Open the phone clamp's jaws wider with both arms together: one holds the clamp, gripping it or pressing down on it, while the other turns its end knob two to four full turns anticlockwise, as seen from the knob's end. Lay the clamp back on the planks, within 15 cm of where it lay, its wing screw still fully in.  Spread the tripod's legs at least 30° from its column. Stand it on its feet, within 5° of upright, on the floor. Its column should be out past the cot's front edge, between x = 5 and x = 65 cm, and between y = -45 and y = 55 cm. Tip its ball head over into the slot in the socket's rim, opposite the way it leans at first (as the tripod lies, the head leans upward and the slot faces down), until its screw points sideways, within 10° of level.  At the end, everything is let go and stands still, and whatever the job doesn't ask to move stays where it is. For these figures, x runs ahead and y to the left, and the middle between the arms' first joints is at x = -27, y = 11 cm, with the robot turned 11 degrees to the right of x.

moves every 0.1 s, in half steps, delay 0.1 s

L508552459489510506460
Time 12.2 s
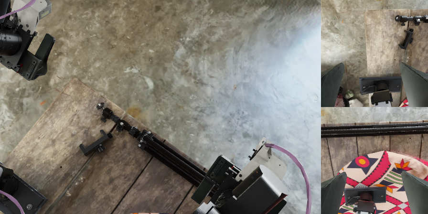C572 R533705262532586539579499439087 L427708341530588537580498440087

L515604414477520514460
L525620407479524514464
L530604425492520509485
L532596443500514506492
L531598447500512506500
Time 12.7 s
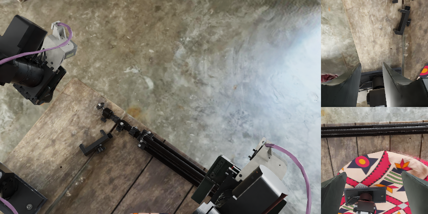C572 R533705262532586539579499439087 L433733325526594520569496428033

L530602449500510508500
L527602449500510508500
L527602449500510508500
L526602450500508508500
L532594459502506504500
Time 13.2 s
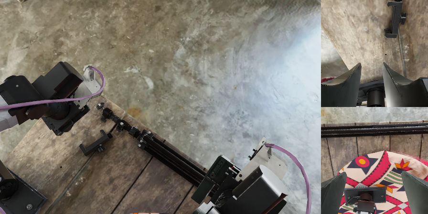C572 R533705262532586539579499439087 L439755314523596515561498421033

L535590467502502504500
L534576477501500501500
L534564483503498500500
L532544491504496496500
L529532494505496494500
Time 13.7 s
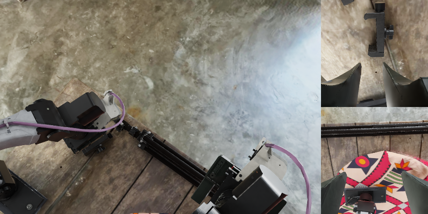C572 R533705262532586539579499439087 L448773308524596515556499417033

L521518500505496494500
L520508505505494494500
L513504506504496496500
L507502504
hold
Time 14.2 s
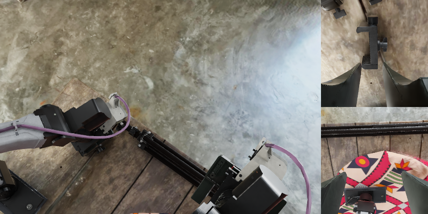C572 R533705262532586539579499439087 L451775308527595518557499418033

hold
hold
hold
hold
hold
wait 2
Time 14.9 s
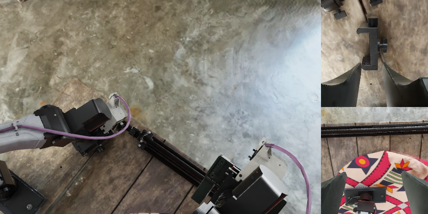C572 R533705262532586539579499439087 L452775308528594519558499418033

L497510495499500501500
L492518488499500504500
L488524486497500506500
L490526491497498506500
L494524497
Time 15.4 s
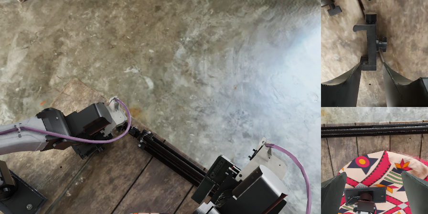C572 R533705262532586539579499439087 L450779307525595518558500418033

L499522499
L500520500
L500520500
L500518500501500499500
L500516500
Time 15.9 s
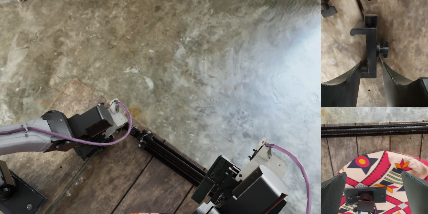C572 R533705262532586539579499439087 L450783307525595518558500419033

L500512500
L499508499500500497500
L501504499
L503502500
hold
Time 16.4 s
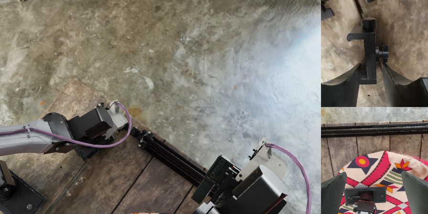C572 R533705262532586539579499439087 L451785307526595519558500419033

hold
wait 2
R500500500500500500460 L501500499500500497467
R500500500500500500460 L500500500500500497467
R500500500500500500467 L499500499500500500486
R500500500500500500488 L499498499500500500488
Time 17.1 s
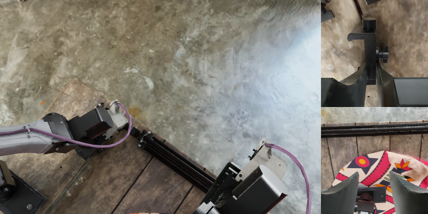C572 R533705262532586539579499439043 L451785307527594519558500419013

R500500500500500500493 L499498499500500500488
L499498499500500500488
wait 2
R491528522497502516500 L510470504504500493490
R484558542496506531500 L522442509505500486490
R466576561498516550500 L520428507510504482490
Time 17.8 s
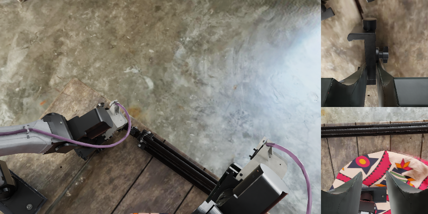C572 R533708264528588537579501438037 L450784306527594519559500419013

R450578571502524561500 L519424509512508481490
R433566577506536568500 L523426513517516481490
R425558578507544573500 L526428518522524479490
R421552576503550575500 L528432523524530479490
R419548575498552577500 L527438524526532480490
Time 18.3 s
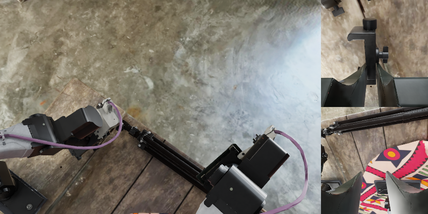C572 R524722277498594533559528424037 L451773307538589524553501415013

R417544571493552577500 L525446526526532483490
R419538569488554576500 L524452524526534483490
R421534566483554573500 L522460523525534485490
R424530566480554573500 L521466522523534486490
R428528562474556571500 L519472520523532486490
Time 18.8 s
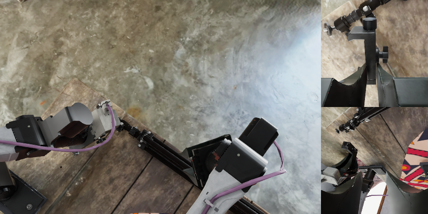C572 R511732289467590529516535408037 L455766311552580529538509408013

R431526559470554570500 L521474519523532486490
R434524556465554568500 L521474516522534485490
R436524556461552567500 L522476514522534485490
R441526554457552566500 L523480513522534485490
R443526551454550563500 L525480509522534485490
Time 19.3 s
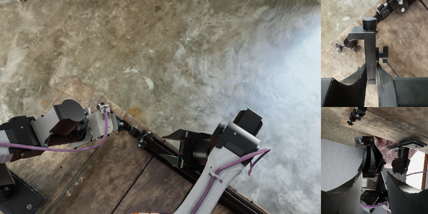C572 R499739298442578523476510404037 L459763314565571528523517404013

R447522547452550562500 L526482507522534485490
R450518544451548561500 L527478506523534483490
R444510533453542555500 L526482501522534485490
R438504525455536551500 L524486497522534485490
R448506525472528534500 L535472494523534480490
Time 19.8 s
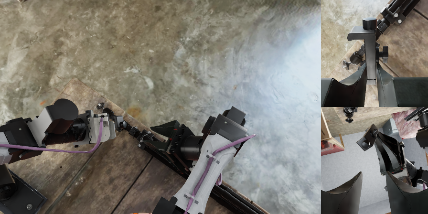C572 R489744304425563519454471416037 L463762315576561523508527404013

R463512532487522521500 L546456493526536477490
R482506529495516512500 L538458497519526482490
R488496522496514510500 L523474499512516489490
R492492515499510507500 L513484498507510495490
R490492508499506507500 L510486501507508495490
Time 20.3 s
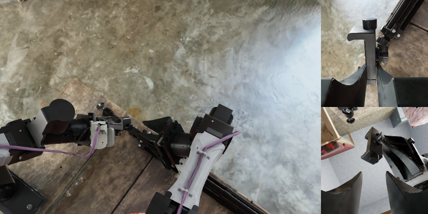C572 R486747309423560523449465422037 L468758315583552519500535406013

R489488503500502508500 L508488500505506497490
R487488502502502507500 L508488500505506497490
R489490503503502505500 L507490501504504498490
R490490502503502505500 L506490503
R492488500 L506490503
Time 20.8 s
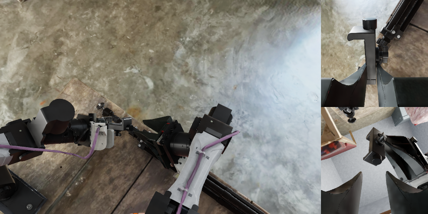C572 R486747310423559524448462423037 L468758315584551518498537407013

R494488500 L506492503
R497490500 L506492503
R499492499 L504492504
R500494500 L504492504
L504492504
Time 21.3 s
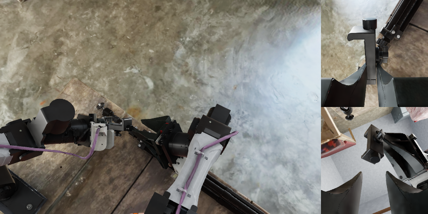C572 R485746310422557525448463423037 L468758314584551518497537407013

L504492501
L503494503
L501496501
hold
hold
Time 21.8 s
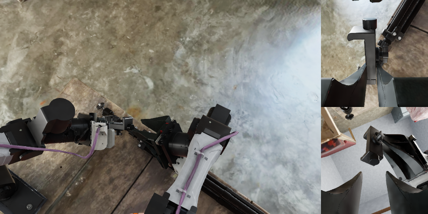C572 R485746310422557525448463423037 L469757315584551518498537407013

hold
R487506496497498500500
R476512494496496502500
R470516495
R474516499
R483512504
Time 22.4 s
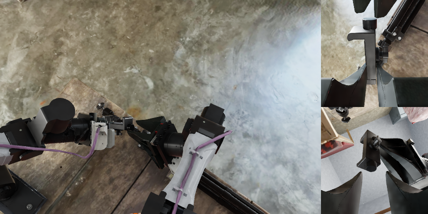C572 R481748309421558523450463422037 L469757315584551518498537407013

R488508508499502501500
R490506508
R492506506499504501500
R496504504
R497502503
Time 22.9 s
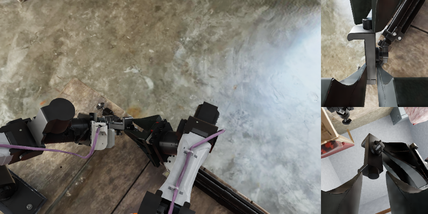C572 R479750311422558524449464422037 L469757315584551518498537407013

R499500501
hold
hold
hold
R500500500501500501464
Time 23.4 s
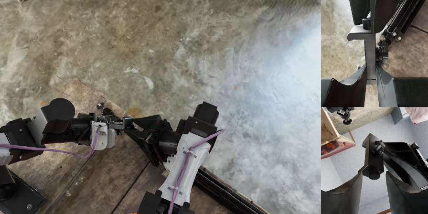C572 R479750311422558524448463423037 L469757315584551518498537407013

R500500500501500501464
R500500500500500500484
R500500500500500500485
R500500500500500500485
R503502505515490495490
R506502511529480491490
R505500512561458480490
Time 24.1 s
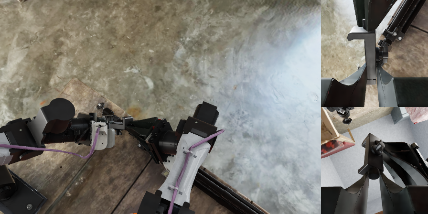C572 R479749311422558525450466420017 L469757315584551518498538407013

R504500517586438473490
R502500515610420464490
R502500513625410459490 L498504496
R500500508634402456490 L500506494
R499498504638400454490 L500506492
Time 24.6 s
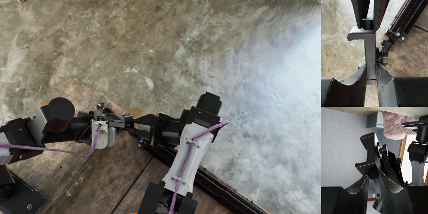C572 R479749313422558525490528405017 L469756316584550520499539408013

R496500502641398454490 L498508493
R494500500639396456490 L498508493
R493500499638396457490 L497510495
R491502498637394459490 L496510499
R490502496637394459490 L496508502
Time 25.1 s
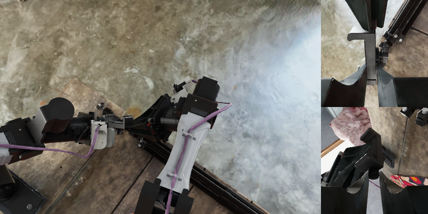C572 R479748312423558526550580468017 L469756315585550518498537407013

R491498495637396459490 L497506503
R494496495638396454490 L499502504
R494496492638396454490 L499500504
R494500495635396455490 L497502506
R496504499634398456490 L497502506
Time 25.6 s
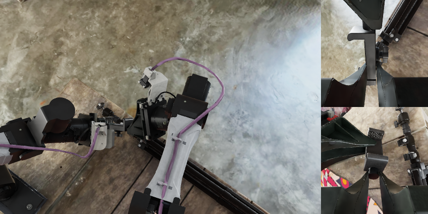C572 R479748311423558526559549565017 L470756314585550515496535407013

R496504507618410461490 L496502507
R498502511603420466490 L496502507
R498502509570446476490 L498500509
R499502507540466485490 L499500504
R500502503521482492490
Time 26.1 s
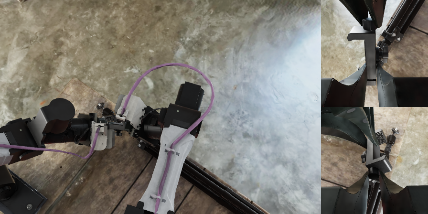C572 R479748312422557525527494596017 L469756315585550518497538407013

R500502503511490494490
R501502501507494495490 L501502496
R500504500504496496490 L500502494
L501502496
L501502496
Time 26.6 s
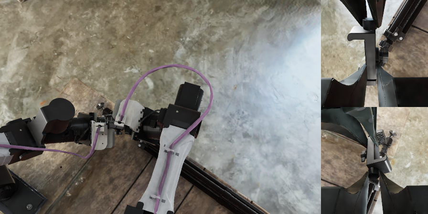C572 R479748312422557525523489597017 L469756315584550519498538408013

L500502497
hold
hold
hold
hold
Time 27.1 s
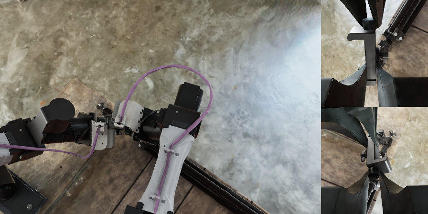C572 R479748312422557525522488597017 L469756315584550519498538407013

R501502501497502500539
R502500504497502500539
R503500508485512505529
R506498514474522511500
R508498515445544523500
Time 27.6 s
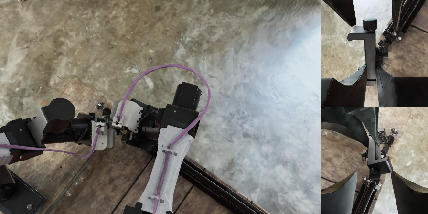C572 R478749311423559524525492597054 L469757315584551518498537407013

R510502519421562531500
R508510510392580540500
R507510504376594545500
R507506501367600547500
R508502500362604548500
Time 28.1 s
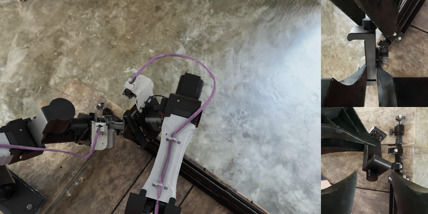C572 R478750312423559523557550565054 L469757315584551518497537407013

R511500502362606548500
R510498504361608547500
R506496505361606547500
R504500504360606549500
R504506501358606550500
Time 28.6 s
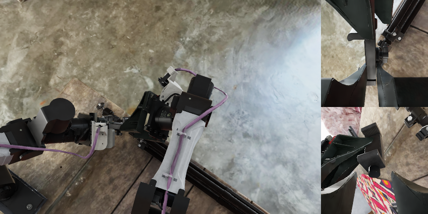C572 R478749310423559523551580467054 L469757315584551518497537407013

R507508504358606550500
R508502510362606548500
R508492512365606545500
R515490516366604541500 L504492498
R521494522366604541500 L505490497
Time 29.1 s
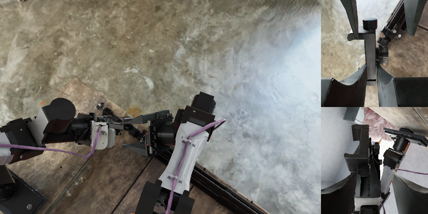C572 R476750308421557521498533406054 L468758315583552519498537407013

R522504523382592536500 L505490497
R522504523396582532500 L504490498
R521502519429556522500 L504492498
R519502515458536514500 L504492498
R516502509478520507500 L503494500
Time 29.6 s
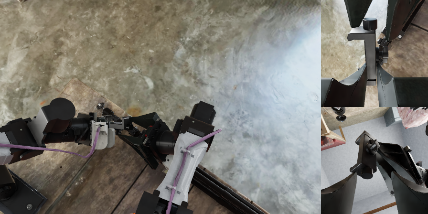C572 R477749310422557523452468418054 L469757315584551519498537407013

R513502506488512505500 L501494499
R513502506492510503500 L501494499
R513502506495508503500 L501496499
R510502504496506502500 L503496500
R506502503
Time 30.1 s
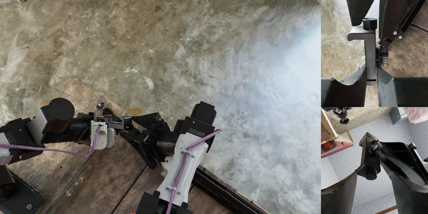C572 R478749311422558524449463422054 L469757315584551519498537407013

R504502501
hold
hold
R501500501501500501460
R500500500501498501460
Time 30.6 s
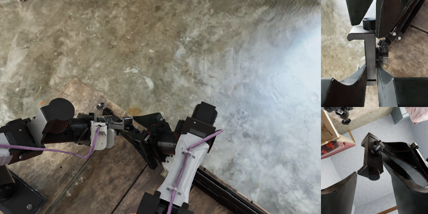C572 R479750312423558525447464423042 L469756314585550517497537407013

R496498499500498503460 L497502506
R496498499501498501465 L499502504
R499500501503498500485
R499500501501498501485
R500500500500500500485
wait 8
R500500503503498500490
R500500506506496500490
R502500510518488495490
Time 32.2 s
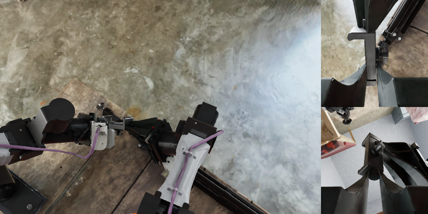C572 R479750311422558525448463423017 L469757315585550518497537407013

R504500514529478491490
R504496514559458483490
R504494514584442473490
R501492511607424465490
R500490508622414460490 L501498496
